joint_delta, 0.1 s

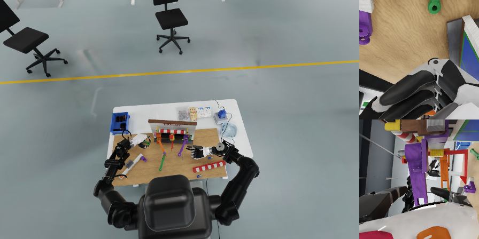R joints 71 -38 -21 70 67 16 -41, 395 -86 208, 29 94 19, 9 17 -98, 35, tips -25 116 190, -27 171 196, -32 130 140, -50 131 137, -69 135 136. L joints -32 25 -57 -66 116 -28 -12, 451 197 140, -17 -54 -82, 92 -38 6, 23, tips 25 124 189, 26 169 194, 33 132 138, 50 134 137, 68 137 134. Camera 8 -25 1314, 49 -1 -87, -2 -100 0

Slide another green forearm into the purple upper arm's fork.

R500500500500500500500504i500499500 L462487550528589548527506t500501500i500500500
